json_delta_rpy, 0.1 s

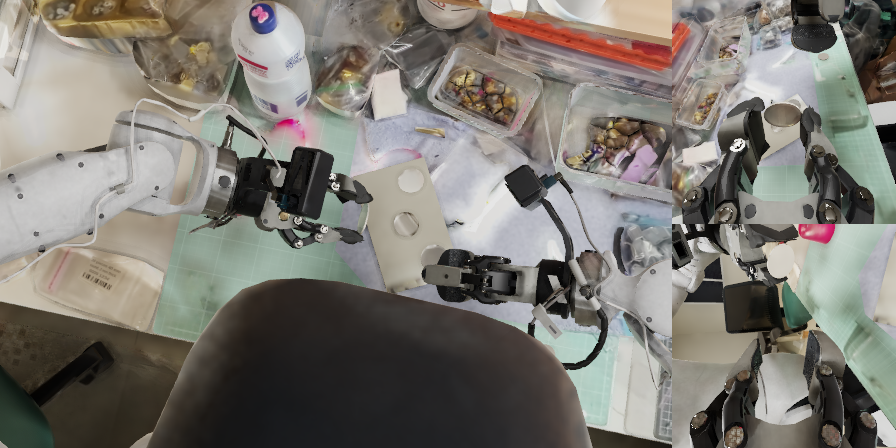R 299 -78 187, -3 94 -33, 22 -31 -92, 44. L 347 20 171, 3 -94 -33, -99 2 -14, 32. Camera 150 4 1100, 19 4 -98, 20 -98 0

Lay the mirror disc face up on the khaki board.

{"right": {"position": {"x": -3.4, "y": -13.0, "z": -6.1}, "rotation": {"roll": -3.7, "pitch": -0.5, "yaw": 0.5}, "grip": 0.36}, "left": {"position": {"x": 7.2, "y": -1.8, "z": -8.8}, "rotation": {"roll": 3.3, "pitch": 0.3, "yaw": 0.2}, "grip": 0.15}}
